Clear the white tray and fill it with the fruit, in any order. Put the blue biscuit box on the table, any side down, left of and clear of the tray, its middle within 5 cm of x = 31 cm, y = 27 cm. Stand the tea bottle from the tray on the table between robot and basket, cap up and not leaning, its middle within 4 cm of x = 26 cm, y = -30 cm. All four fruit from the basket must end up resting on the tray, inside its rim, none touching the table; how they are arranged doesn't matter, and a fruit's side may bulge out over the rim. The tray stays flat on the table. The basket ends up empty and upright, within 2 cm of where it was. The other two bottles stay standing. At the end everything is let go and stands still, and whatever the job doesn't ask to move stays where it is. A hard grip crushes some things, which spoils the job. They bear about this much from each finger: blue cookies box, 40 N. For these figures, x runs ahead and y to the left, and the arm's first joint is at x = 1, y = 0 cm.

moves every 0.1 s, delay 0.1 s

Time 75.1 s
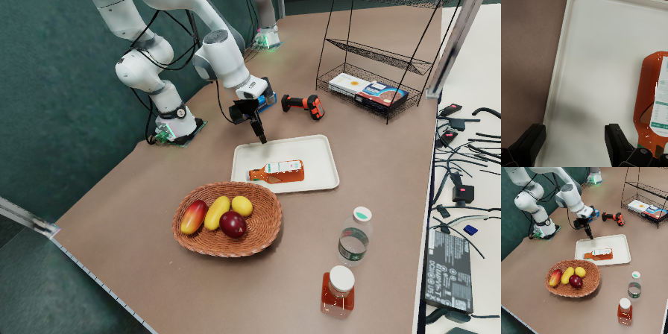C547 R486637408518598500514497401068e404490456

R506514462502506500500
R506515460503507500500
R506515459503507500500
R506515457503507500500
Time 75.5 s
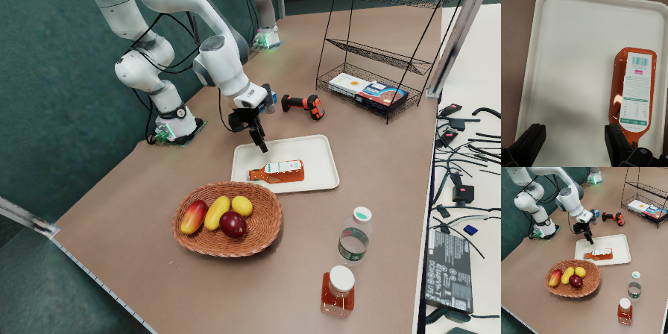C547 R487637397521598498508496400068e407492453

R505515462503506501500
R505516467503505501500
R505516472504505501500
R505515476504504500500
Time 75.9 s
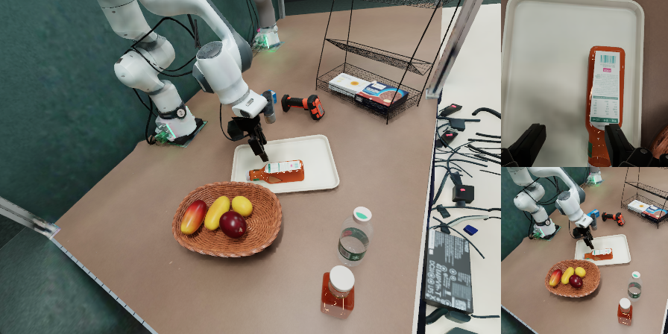C547 R487637386522598497502497400068e410493449

R504515479503504501500
R504515482503503501500
R503515485503503501500
R503515487503503501500
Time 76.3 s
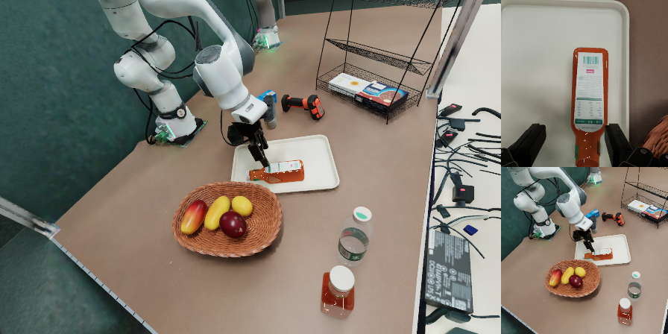C547 R488637381523597497499497400068e412495447

R503515487503503501500
R502515487503502501500
R502515489503502501500
R502516491503502501500
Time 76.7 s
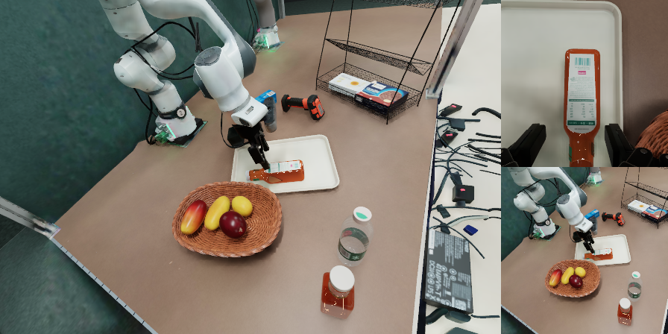C547 R488637378523597497497497400068e413495446

R502516494503501501500
R502516496503501501500
R502515497503501501500
R502515497503501501500
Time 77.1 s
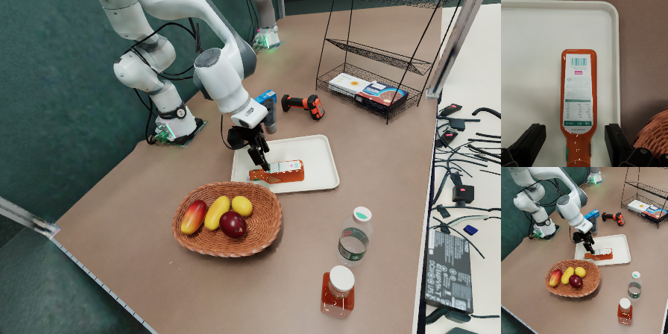C547 R488637377523597497497497400068e414496445

R502513496503501501500
R502510497
R502506498
R502501501
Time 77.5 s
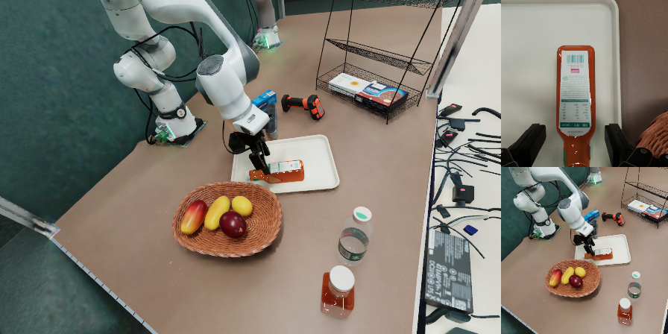C547 R488641376522598499496500400068e416497443

R502498503
R500496503
R499496503
R498496502
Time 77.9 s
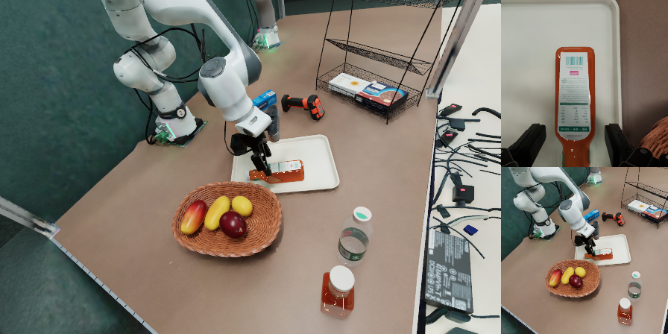C547 R489642376522598499496500400068e417498442

R498496502
R498496502
R498496502
R498496502
R498497502
R498498503
R497500503
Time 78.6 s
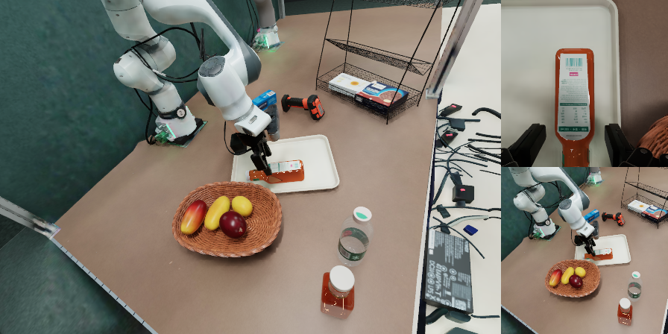C547 R489641376523597499496500400068e417498443

R497501502
R498501502
hold
hold
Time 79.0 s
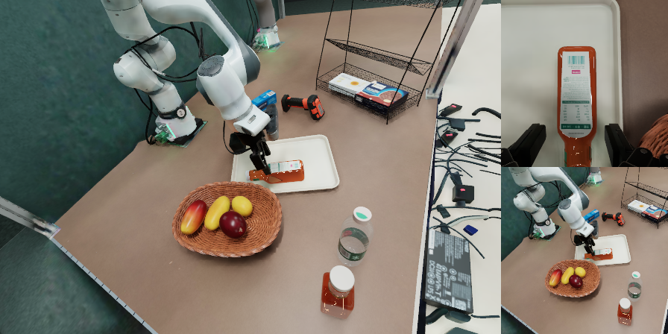C547 R489641376522597500496501400068e416497443

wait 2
R505512497
R509523496
R510530496
R510536494
R510538492
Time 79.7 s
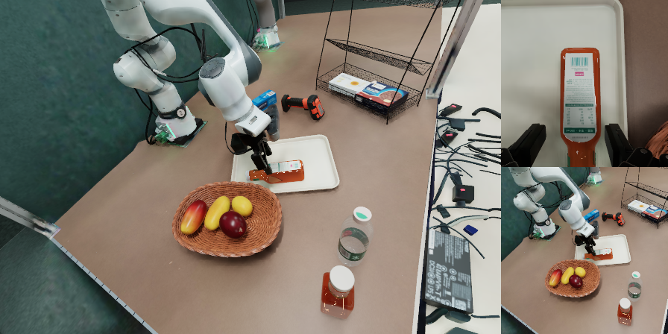C547 R490643378523597500496501400068e417498442

R510536490
R512534488
R512533489
R509528492
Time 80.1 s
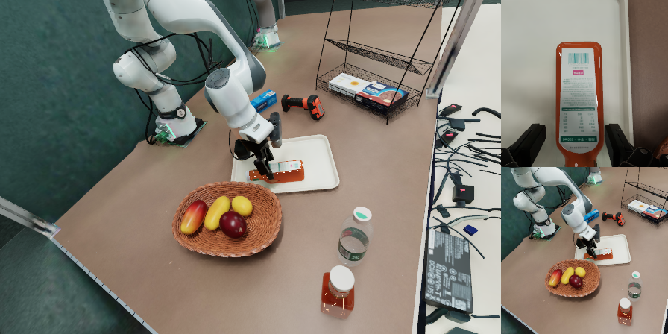C547 R491651378523597500495501400068e422502439

R507522493
R506516494499500501460
R506512494499500500460
R506510494499500500460
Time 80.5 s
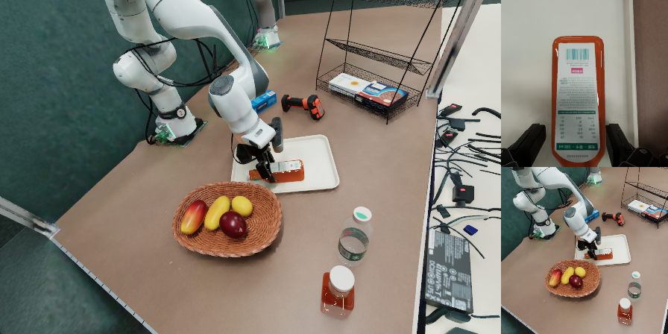C547 R491654377522597500495501400064e424503437

R506511496500500500460
R506504496500500500460
R506498496500500500460
R505489496
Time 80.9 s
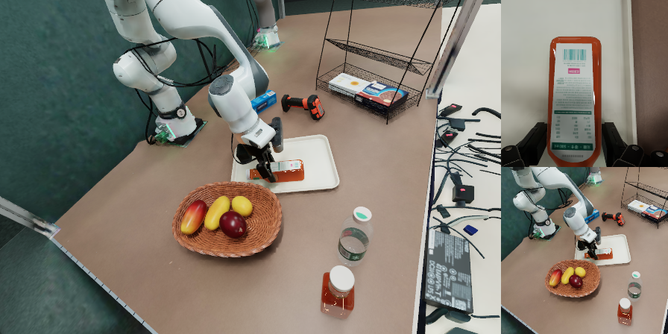C547 R491653377523597499495500400059e423503437

R505480496
R505480496
R505480495
R504482495
R503485495
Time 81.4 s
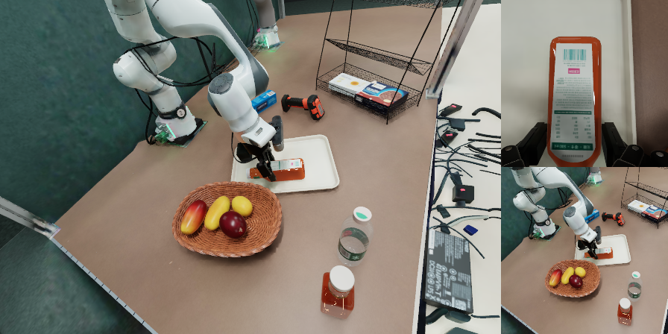C547 R491652377523597500495501400059e423503438

R503487495
R502487495
R503488496
R502491497
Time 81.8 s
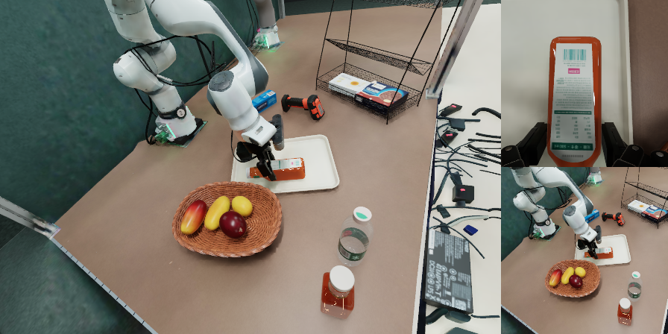C547 R492650376522597500495501400059e422502439

R501495499
hold
R499502500
R499503500
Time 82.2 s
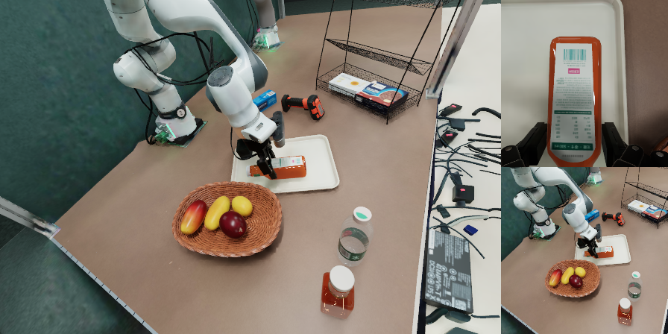C547 R492648376523597499495500400059e422501439

R499503500
R499503500
R499503500
R499503500
R499503500
R499503500
R500503500
R500502499
R501502499
R501501499
R501501498
R501501498
R501500498
R502500498
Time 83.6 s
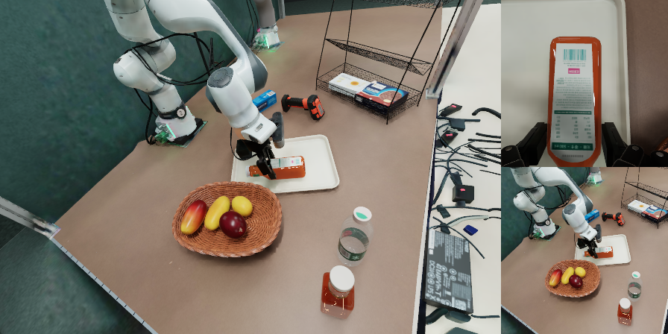C547 R492648377522597500495501400059e422501440

R496486498498498504490
R489473498496496508490
R475463500494494514490
R463455504494492517490
R455455507494492519490
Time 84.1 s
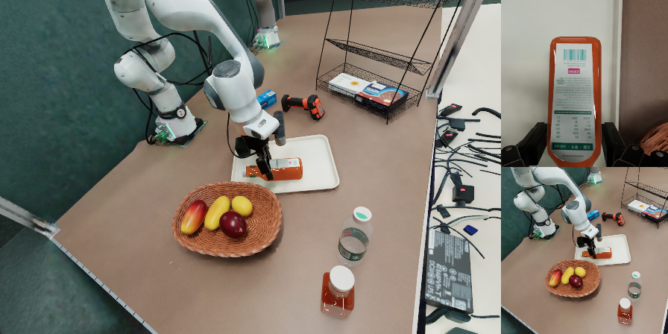C547 R488645374511599494501494400059e420500442

R450459510494492519490
R457469511496494514490
R456473512496493514490
R455475510496492516490
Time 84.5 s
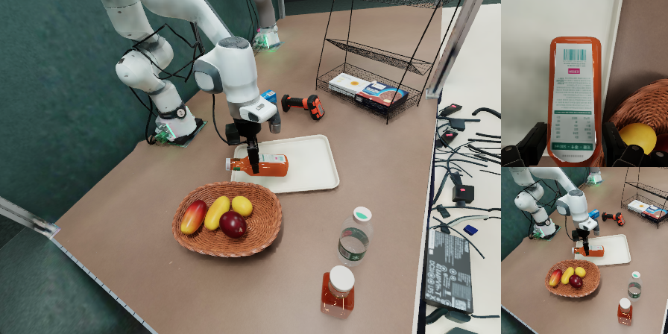C547 R476635373493599487511487401059e413495447

R460478509496494514490
R459475509496494515490
R456473508495493516490
R460475508496493514490
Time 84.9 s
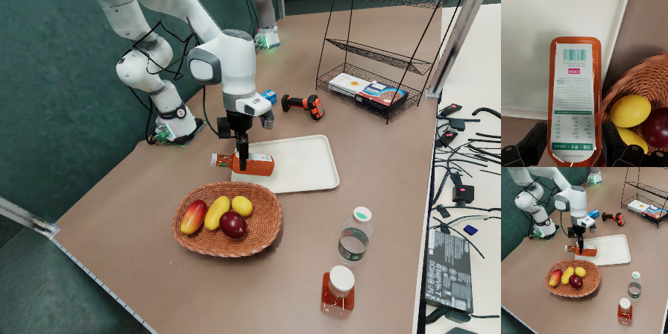C547 R465630373478595480520484403059e408493450

R458473508495493515490
R455472508495492516490
R460475508495493514490
R459474509495493515490
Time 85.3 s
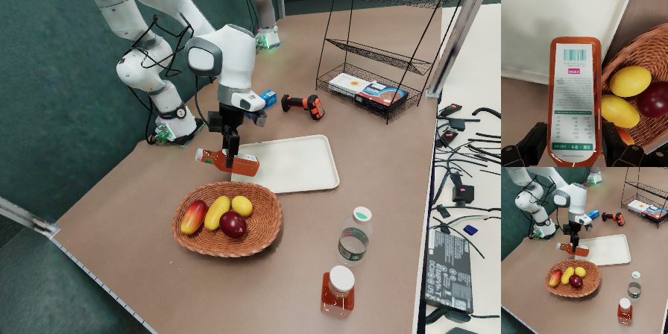C547 R454625373464589472531483406059e404491452

R456472509494492517490
R461474508495493515490
R459473509495493516490
R457471508494492517490
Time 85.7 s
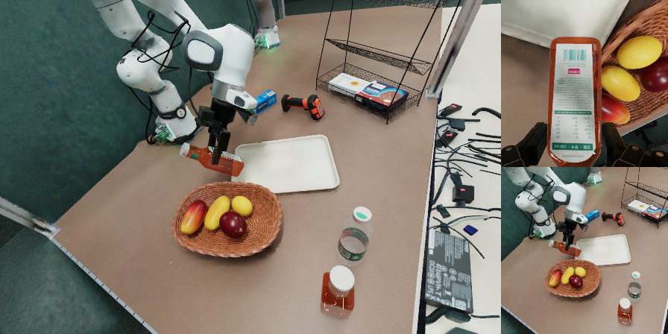C547 R443620373453580464540483410059e400490454

R461473507494493515490
R458472507494492516490
R456470507493491518490
R460472507494493516490
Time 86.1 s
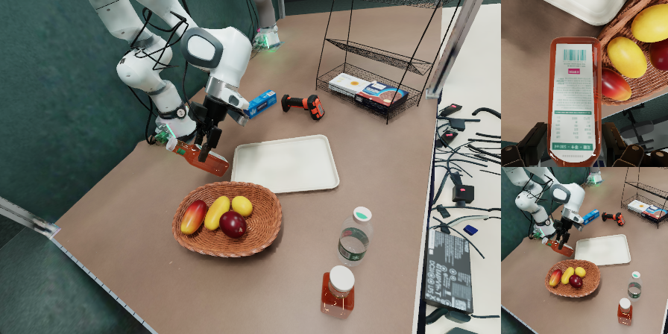C547 R432615373443569455549485414059e396489456

R458471507494492517490
R456470506493491518490
R460471505494492516490
R456473506493492517490
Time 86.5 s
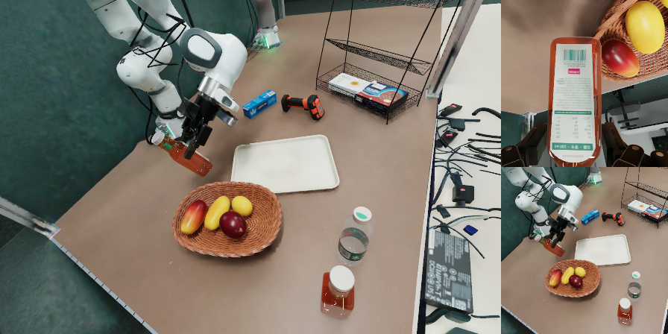C547 R422610373437556447558489419059e392488458

R452474505492491519490
R461478505493493516490
R464495505494493516490
R467509504494493516490
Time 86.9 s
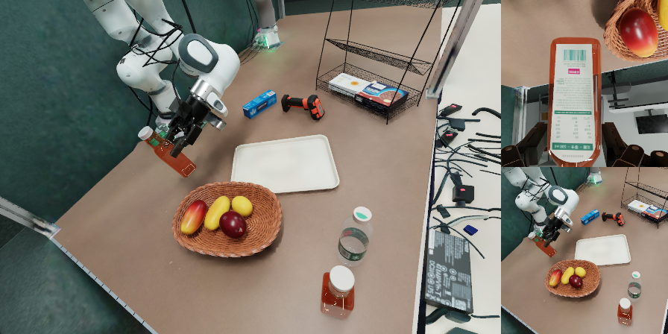C547 R411607373433542439565493425059e390488459

R474522502494494515490
R481533501495496514490
R490534499496497512490
R496537497497498511490
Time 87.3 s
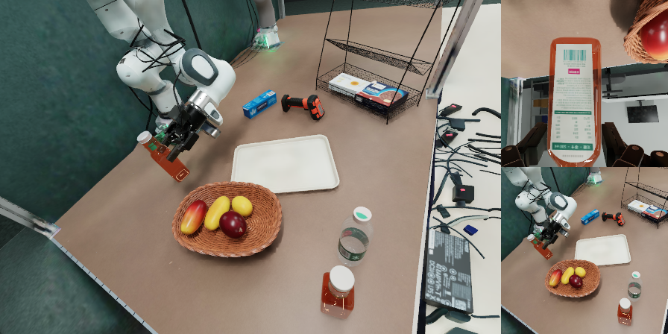C547 R405614375434534433570496429059e396489457

R498534495497498510490
R499530494497499509490
R499524493497499508490
R498514494498500507490
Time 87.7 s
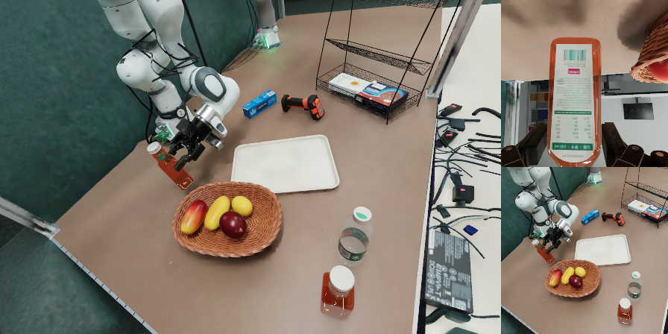C547 R404625375434529431572499430059e412494452

R497510495498500506490
R497507496499500505490
R496506497499500505490
R495505498499499505490
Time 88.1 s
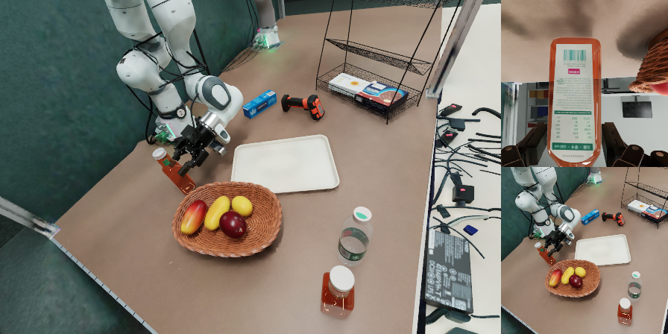C547 R405630375433527431572500431059e421498449

R494505498498499505490
R494505499498500505490
R494506499498500505490
R494504498499500505490
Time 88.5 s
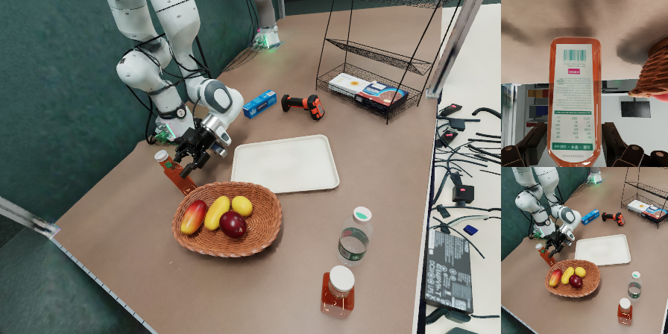C547 R405633374434526430573500431059e424500447

R494502498499500505490
R494498498499500505490
R494497499499500504490
R494497499499500504490
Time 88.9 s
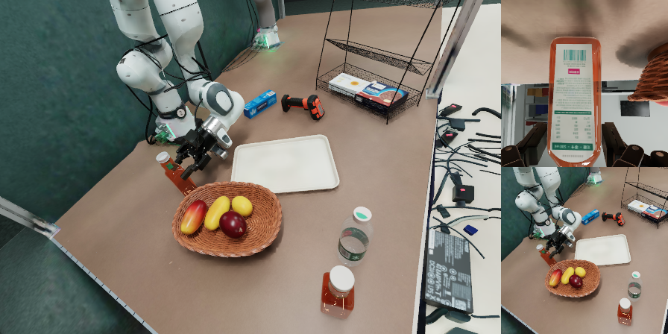C547 R405634374434525429573500432059e426502447

R494497499499501504490
R494497500499501504490
R495497500499501503490
R496497500
R498497500
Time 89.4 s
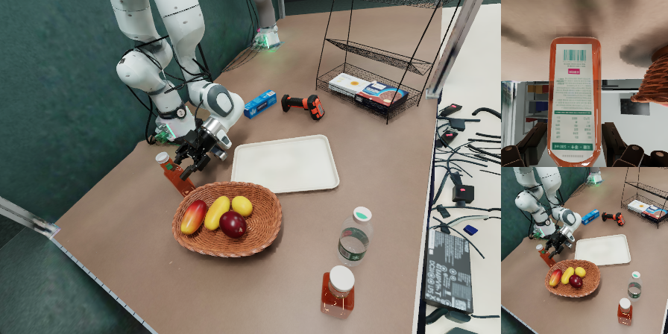C547 R404635374433523429573502431059e427502446

R499497500
R500497500
R500498501
hold
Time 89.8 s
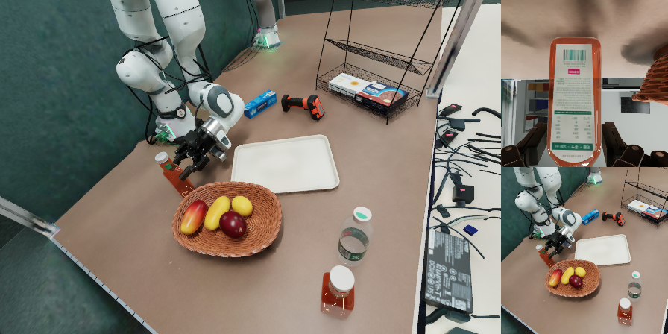C547 R404634374433522429573502431059e428503446

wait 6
R500499502501500500514
R500499502501500500510
R500499502501500500510
R500499502501500500508
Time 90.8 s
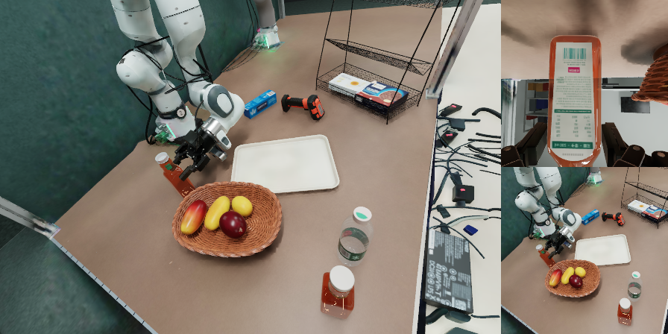C547 R404633373433521429573502431064e428503446

R506503508
R509503513
R512503516
R514501517
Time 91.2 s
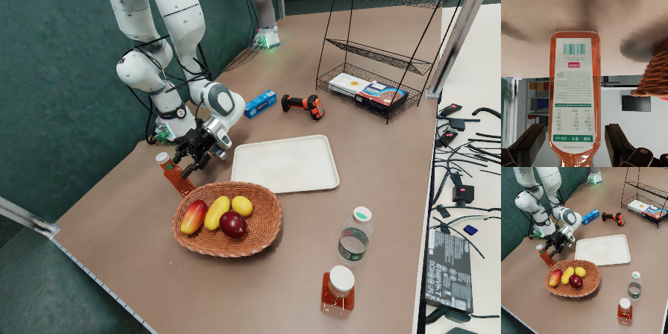C547 R405633375432522430572501431069e427502447

R515498518
R516496519
R520493513501502497500
R524491507501504494500
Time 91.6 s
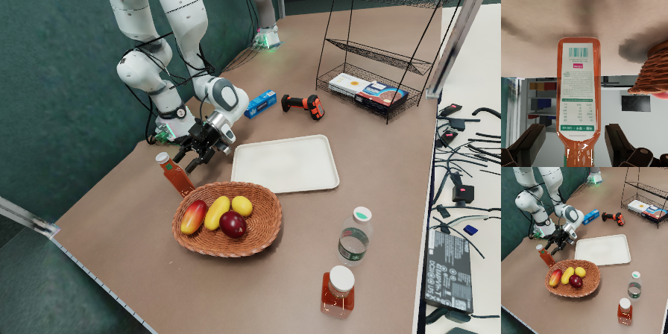C547 R409631380432522430572501431069e427501449

R527494494501509489500
R528498482502512484500
R528503473502515481500
R525508467502517479500
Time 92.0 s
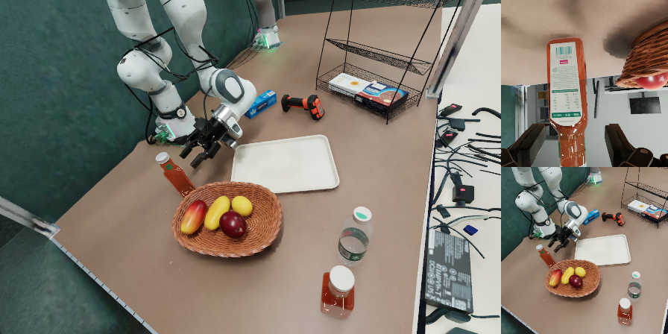C547 R416628380430528435566493425069e423499450

R524510465502518478500
R525512465502518478500
R526512465502517478500
R527512465501517478500
